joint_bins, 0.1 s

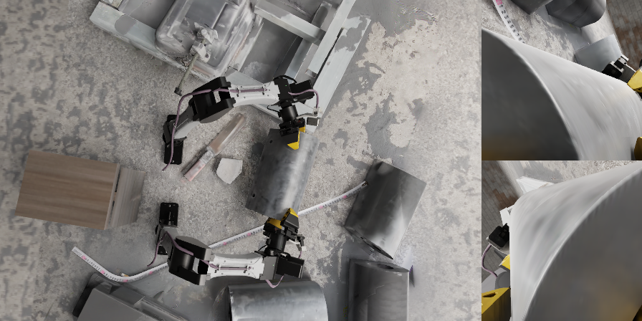R joints -8 115 82 -39 -66 44, 431 -83 156, 25 89 -37, -49 -21 -84, 62. L joints 19 125 94 -44 75 14, 469 164 160, 37 -89 -26, -36 -39 85, 78. Camera 276 -10 1188, -1 10 -100, 100 5 0

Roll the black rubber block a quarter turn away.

128 128 128 128 128 128 140 128 129 130 124 128 131 168
